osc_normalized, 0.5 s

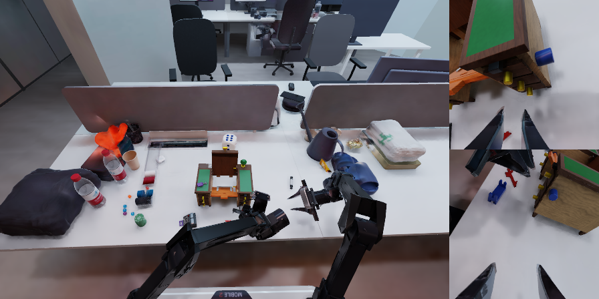R 348 -276 104, 4 86 -51, 93 15 33, 40. L 331 -79 102, 78 18 -60, -11 -90 -41, 19. Camera -57 29 865, 69 -2 -72, -2 -100 1

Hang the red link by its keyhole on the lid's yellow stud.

[-0.050, 0.291, 0.104, -0.076, 0.011, 0.217, 0.09, -0.138, 0.283, 0.185, -0.103, 0.093, -0.288, 0.56]
